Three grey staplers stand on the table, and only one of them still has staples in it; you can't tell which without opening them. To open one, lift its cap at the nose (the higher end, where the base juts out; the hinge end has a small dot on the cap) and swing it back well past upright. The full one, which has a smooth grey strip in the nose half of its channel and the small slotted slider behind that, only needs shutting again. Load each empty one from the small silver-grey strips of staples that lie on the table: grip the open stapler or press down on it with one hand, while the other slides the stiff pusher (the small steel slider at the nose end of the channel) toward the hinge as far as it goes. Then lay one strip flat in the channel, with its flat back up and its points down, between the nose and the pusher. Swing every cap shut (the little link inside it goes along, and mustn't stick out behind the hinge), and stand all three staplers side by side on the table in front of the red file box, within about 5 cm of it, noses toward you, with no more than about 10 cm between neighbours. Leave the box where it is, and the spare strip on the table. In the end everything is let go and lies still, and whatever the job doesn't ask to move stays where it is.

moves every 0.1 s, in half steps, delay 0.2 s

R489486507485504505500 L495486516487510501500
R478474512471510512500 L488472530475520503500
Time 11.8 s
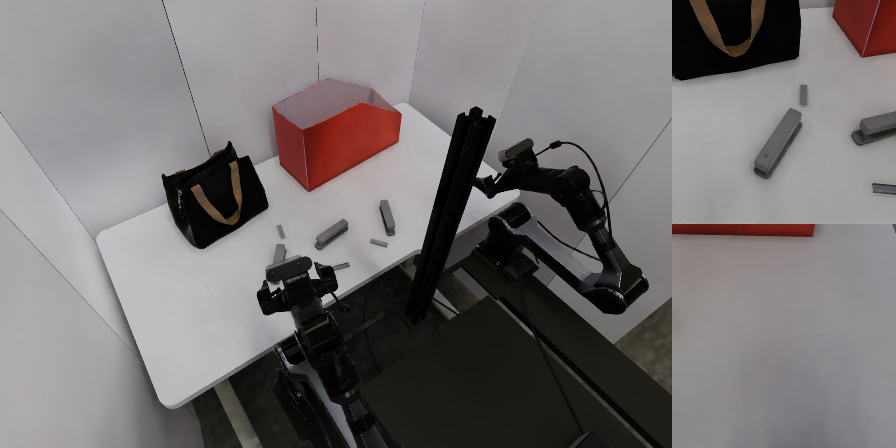C551 R601692445459554573584491554101 L480685366473551581594495535100

R466462521459514516492 L482464550463528505492
R460458526455516519492 L480464561462532507492
R454464532454518516491 L483474572462534507491
R451470533455522514495 L485482580464534508495
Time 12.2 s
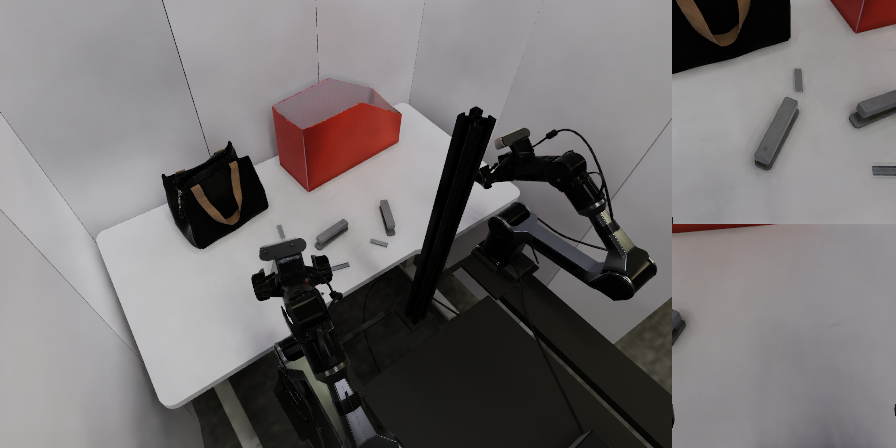C551 R598688447459562567587504550096 L478682371480562576596499526095

R449476539456524510493 L489492585464536508494
R447482539456524510495 L491500589466536509500
R460488529469518508500 L493502567479524508500
R460494529471520505495 L498510567479524508495
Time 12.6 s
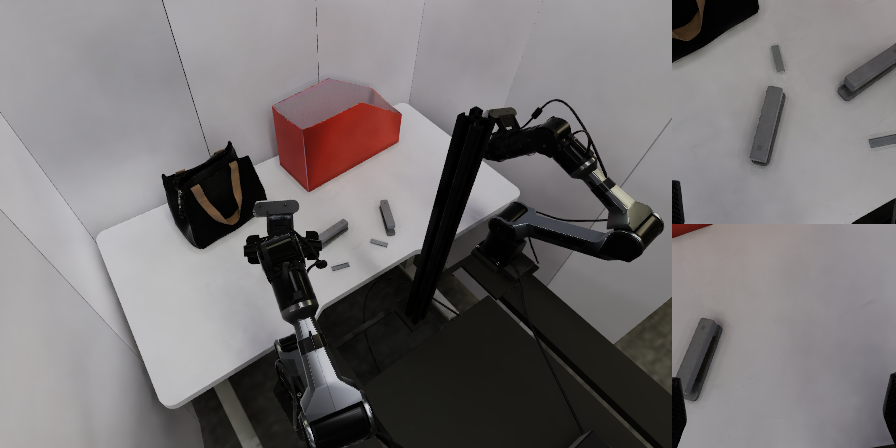C551 R591684451460573555590519540087 L476680382491576565599505509087

R455498533469520504500 L502514572479526508495
R459498531472518503500 L502514568481524507500
R460504534473520502500 L505522570481526507500
R452508534470520502500 L508528574481528507500
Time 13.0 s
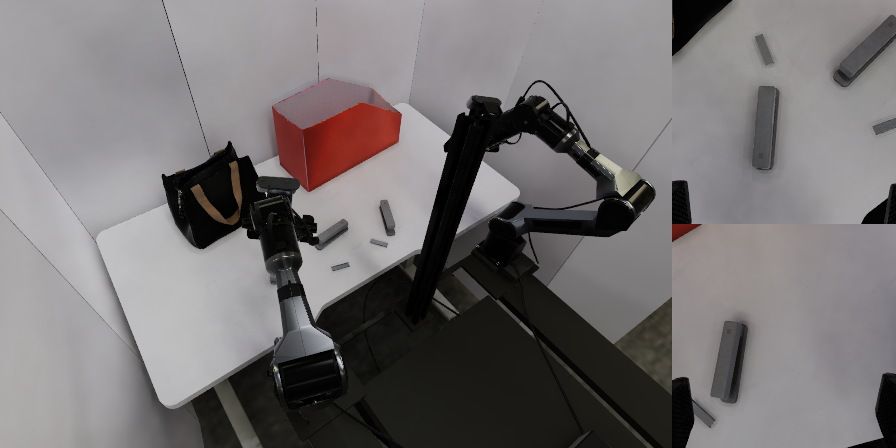C551 R582683457462581544592530524080 L475682394496585552599509492081

R454508532470520502500 L509528572481526507500
R450514530471520501491 L513534572481526507493
R449518532472520499491 L518542573481528507493
R450520530472520499500 L518542568483528508500
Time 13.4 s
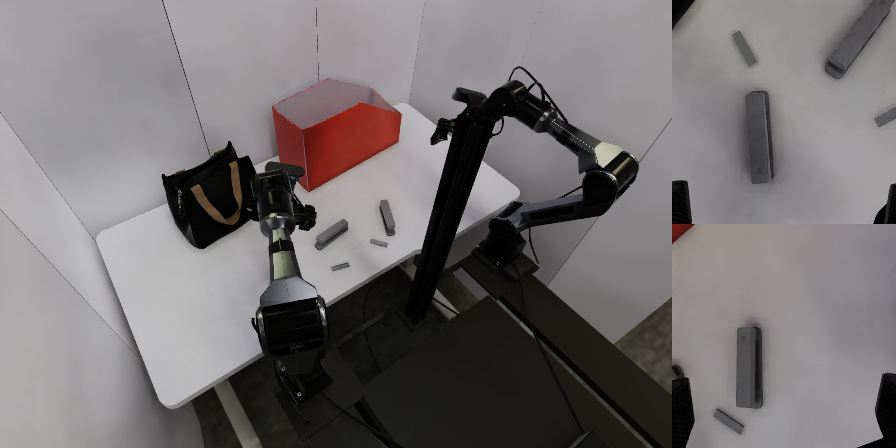C551 R575684463466587535594533509078 L476688404500592540597509478079

R450526530472522499500 L522548566483528508495
R447532528472522496500 L525552565483528508500
R447532528472522496500 L528556568482528505500
R447536528472522496492 L531562563482528505500
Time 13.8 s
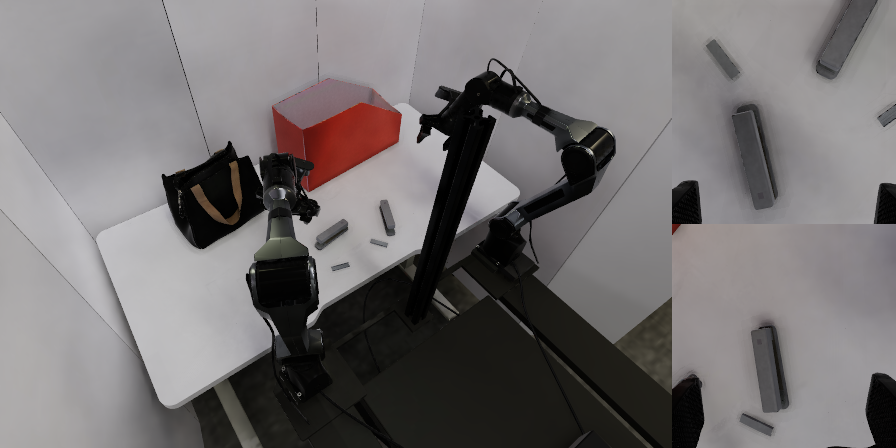C551 R567688468470592525594532493072 L478696414502596529593509463071

R449540524473522495492 L532566558484528506500
R447542523474522493495 L534568555484528506500
R463530514482516495500 L526548540490520505500
R465534514482518495495 L529550537490520505493
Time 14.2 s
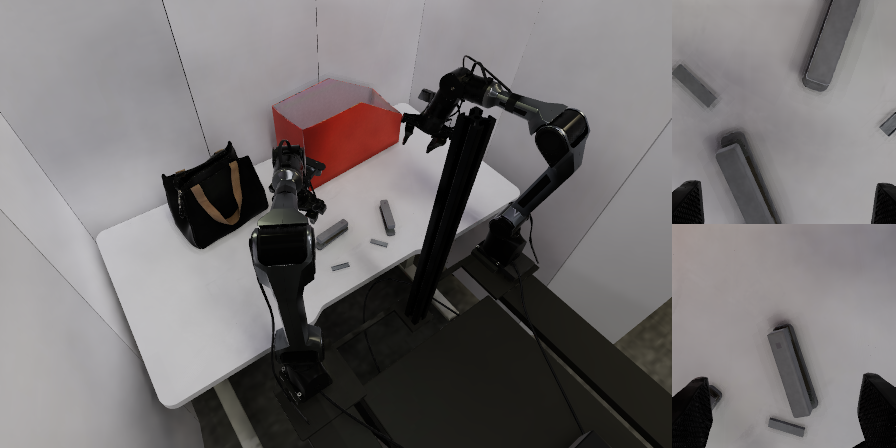C551 R558695473475596515594528478064 L483707423503598517586506449070

R463540514480518494500 L531556536488522504493
R453550518477522492500 L536568540485526505500
R465540511481518493500 L528554530490522505500
R466544509484518492500 L531556527490522505500
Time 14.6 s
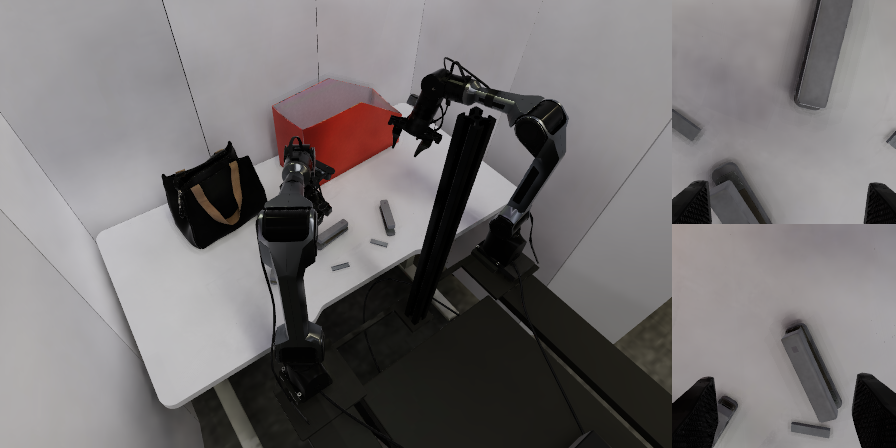C551 R552701476479597508591523466059 L487716429502600509580504440064

R463550510482518491500 L533562526490522505500
R460556510480520490500 L538568526488524504500
R470546507482518491500 L532558520490520505500
R475542503484516492492 L520532513493514503500
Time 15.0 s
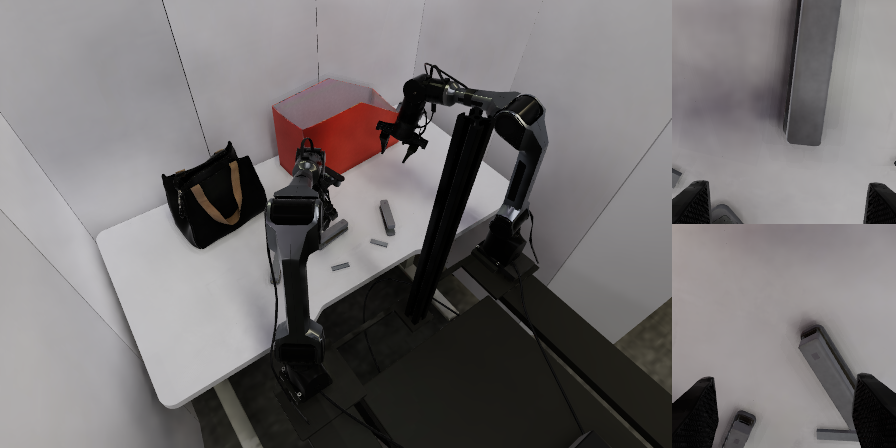C551 R546708478483598502589517457059 L491724432501600502574501433064

R478536500487514494492 L511512509499508502500
R479536499488512492495 L506502506
R484530499490510494500 L507500504
R486524500492508495500 L507500504
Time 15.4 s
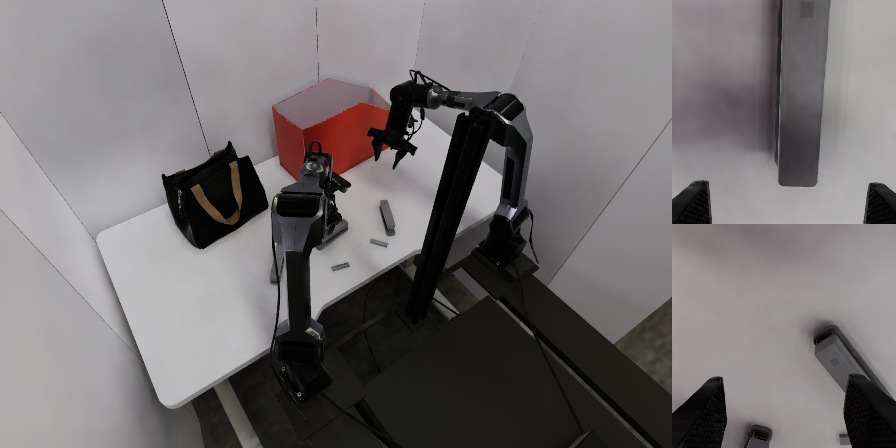C551 R541716479487599495584509447052 L494732434499600497569498427064

R488520500493508496500 L505500503
R489518498493506496500 L505502503
R489516498493506496500
R491516499493506496500
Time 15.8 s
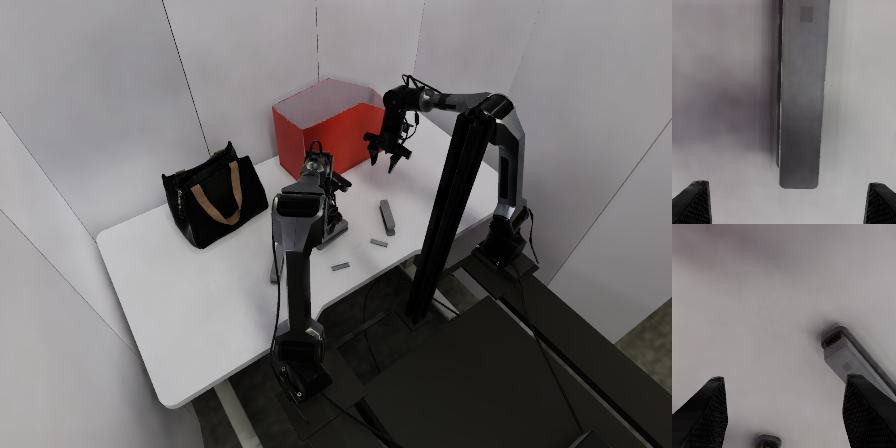C551 R539721480489599492582505443051 L494732434499600497568499427064

R491514499493506496500
R495510497495504497500
R498504496495502497500
R500502496
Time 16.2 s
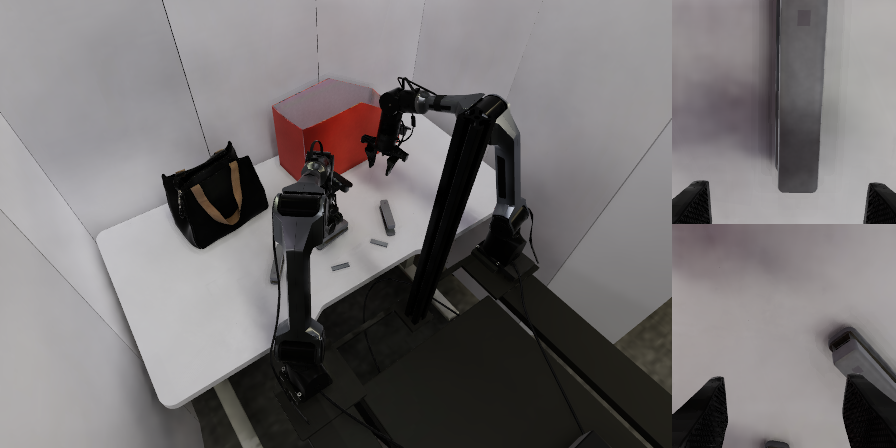C551 R537723480490599491581503441051 L495732435499600497568499426064

R500500496
R500500496
R500500496
R500500496
